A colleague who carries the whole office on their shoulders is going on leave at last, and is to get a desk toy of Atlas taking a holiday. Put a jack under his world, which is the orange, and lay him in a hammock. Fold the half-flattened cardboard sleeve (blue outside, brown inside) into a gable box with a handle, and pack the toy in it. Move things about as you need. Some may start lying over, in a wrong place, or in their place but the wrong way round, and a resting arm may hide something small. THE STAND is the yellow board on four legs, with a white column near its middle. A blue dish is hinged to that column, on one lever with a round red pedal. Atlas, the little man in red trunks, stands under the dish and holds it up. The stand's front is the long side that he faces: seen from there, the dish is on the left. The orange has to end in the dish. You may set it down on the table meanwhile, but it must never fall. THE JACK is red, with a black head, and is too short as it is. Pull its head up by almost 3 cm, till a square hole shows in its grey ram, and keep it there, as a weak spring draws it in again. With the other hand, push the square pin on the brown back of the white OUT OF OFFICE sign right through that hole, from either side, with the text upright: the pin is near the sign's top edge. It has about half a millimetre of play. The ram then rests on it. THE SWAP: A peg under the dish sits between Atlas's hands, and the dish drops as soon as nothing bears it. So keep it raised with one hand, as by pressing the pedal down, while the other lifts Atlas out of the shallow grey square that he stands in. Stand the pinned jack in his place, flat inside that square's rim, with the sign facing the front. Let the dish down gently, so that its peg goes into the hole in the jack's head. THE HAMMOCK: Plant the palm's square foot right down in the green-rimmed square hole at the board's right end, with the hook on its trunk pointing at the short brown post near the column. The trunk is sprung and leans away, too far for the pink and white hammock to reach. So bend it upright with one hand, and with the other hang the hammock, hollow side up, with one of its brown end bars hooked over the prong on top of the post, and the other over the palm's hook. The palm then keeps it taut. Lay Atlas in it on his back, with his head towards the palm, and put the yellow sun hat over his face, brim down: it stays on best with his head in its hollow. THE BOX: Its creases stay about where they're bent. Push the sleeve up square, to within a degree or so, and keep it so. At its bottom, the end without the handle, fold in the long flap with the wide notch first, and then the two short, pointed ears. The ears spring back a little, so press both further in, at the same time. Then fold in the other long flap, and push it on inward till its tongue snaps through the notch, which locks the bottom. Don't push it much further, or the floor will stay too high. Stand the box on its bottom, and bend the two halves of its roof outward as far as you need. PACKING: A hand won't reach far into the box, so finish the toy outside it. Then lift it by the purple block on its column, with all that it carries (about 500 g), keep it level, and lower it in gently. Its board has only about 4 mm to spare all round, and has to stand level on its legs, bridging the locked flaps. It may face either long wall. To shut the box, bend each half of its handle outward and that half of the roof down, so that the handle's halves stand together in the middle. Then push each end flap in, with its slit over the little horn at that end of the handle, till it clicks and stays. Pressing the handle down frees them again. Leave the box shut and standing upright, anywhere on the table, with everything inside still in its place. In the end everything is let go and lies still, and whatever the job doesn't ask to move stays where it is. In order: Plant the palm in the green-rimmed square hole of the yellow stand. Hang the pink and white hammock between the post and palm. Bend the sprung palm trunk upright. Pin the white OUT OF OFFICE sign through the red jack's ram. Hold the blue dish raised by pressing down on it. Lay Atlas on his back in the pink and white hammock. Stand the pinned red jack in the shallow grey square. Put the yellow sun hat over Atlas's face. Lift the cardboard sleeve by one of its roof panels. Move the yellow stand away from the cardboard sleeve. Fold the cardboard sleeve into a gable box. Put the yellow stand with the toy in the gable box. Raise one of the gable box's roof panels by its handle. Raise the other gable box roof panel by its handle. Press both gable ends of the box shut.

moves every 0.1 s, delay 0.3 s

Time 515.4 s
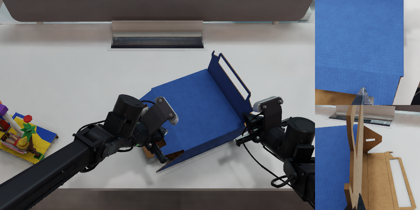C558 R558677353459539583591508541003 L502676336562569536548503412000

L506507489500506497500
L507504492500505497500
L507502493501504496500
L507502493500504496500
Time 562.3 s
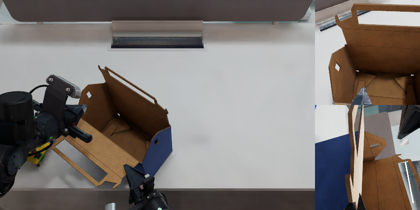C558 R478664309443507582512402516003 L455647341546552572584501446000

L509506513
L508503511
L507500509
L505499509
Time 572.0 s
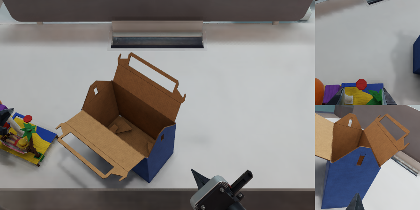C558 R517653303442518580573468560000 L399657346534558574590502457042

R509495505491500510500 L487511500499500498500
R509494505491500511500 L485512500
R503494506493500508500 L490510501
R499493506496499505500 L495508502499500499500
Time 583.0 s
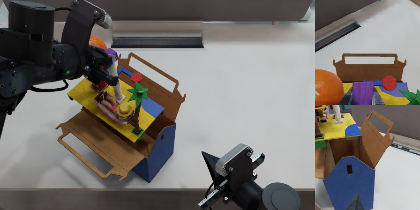C558 R522648311440520578579499561000 L475608346551558563578499438022

L501505508502496503490
L502506509502496503490
L502503508503496502490
L499500509504496501490
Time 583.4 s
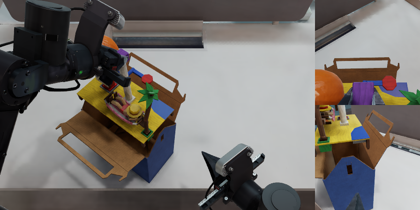C558 R522648311440520578579499561000 L480608346553558562577498436022

L496501509504496502490
L495502508504496502490
L495500508504496502490
L495497508504496501490
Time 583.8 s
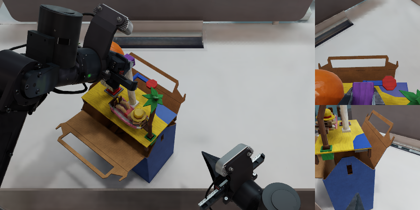C558 R522648311440520578579499561000 L482612346552560560576498435022

L494495508505495501490
L495495508504496501490
L494495508504496502490
L495495508504496502490
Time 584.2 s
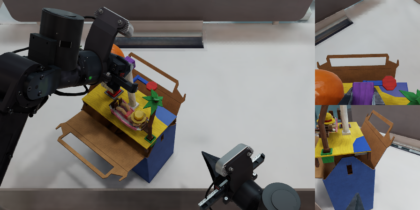C558 R522648311440520578579499561000 L482613346552561560576498435022

L496498508503496502490
L495499508503496502490
L495500509503496502490
L495500509503496502490
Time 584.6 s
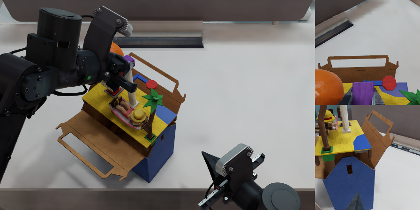C558 R522648311440520578579499561000 L482612345553559561576498436022

L496498508503496502490
L496496508504496502490
L495497508504496502490
L495498509503495502490
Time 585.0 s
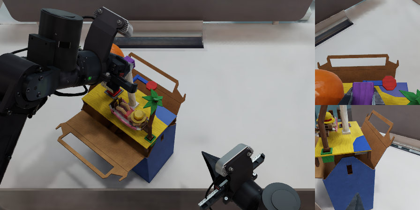C558 R522648311440520578579499561000 L482613345552560560576498436022

L495497509503496502490
L495497509503496502490
L495499508503496502490
L495501508503496502490
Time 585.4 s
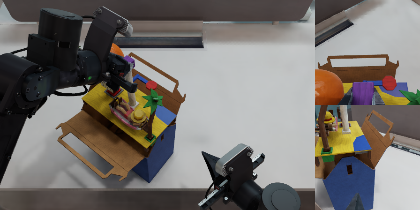C558 R522648311440520578579499561000 L482612346552560561577498436022

L495500508503496502490
L495496508504496502490
L495494507504496501490
L495495507504496501490
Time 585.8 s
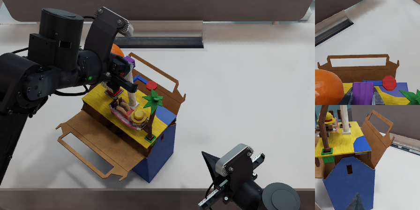C558 R522648311440520578579499561000 L482613346552561560577498436022

L495496507504496502490
L495496508504496502490
L493495510505495502490
L492494512505494502490
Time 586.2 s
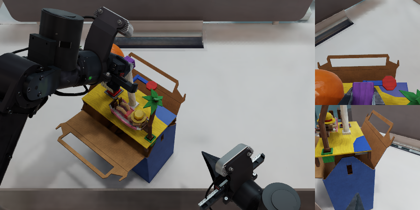C558 R522648311440520578579499561000 L482613346552560560577498436022

L491493513506493502490
L491494514506493503490
L492495513506494502490
L493496511505494502490
L494496510504495502490
L494495509504495502490
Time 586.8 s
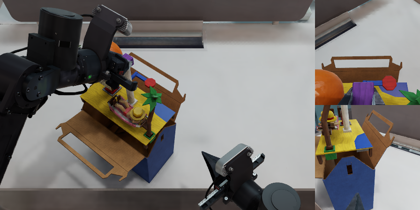C558 R522648311440520578579499561000 L481612347550559563578500437022

L494496508504496502490
L494499508503496502490
L495499508503496502490
L495497508504496502490
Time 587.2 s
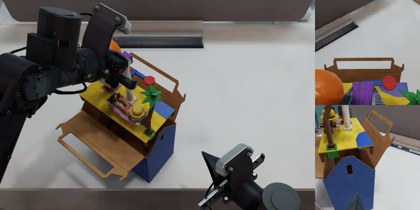C558 R522648311440520578579499561000 L481612347550559564578501438022

L495497508504496502490
L495496508504496502490
L494495508504496502490
L494495508504496502490
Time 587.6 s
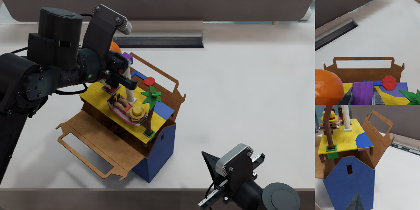C558 R522648311440520578579499561000 L481613347550559563578501438022

L495496508504496502490
L495498508503496502490
L495498508503496502490
L495503508503496503490
